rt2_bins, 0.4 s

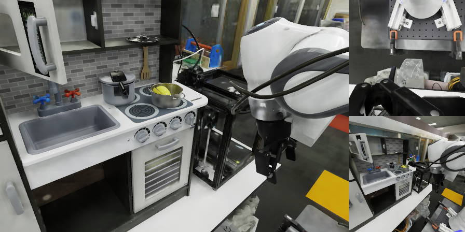R 228 47 14, -28 -24 -93, -3 97 -24, 88. Camera 97 524 381, 65 -58 -49, -64 -76 6

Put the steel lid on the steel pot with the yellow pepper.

0 159 129 148 131 107 128 107
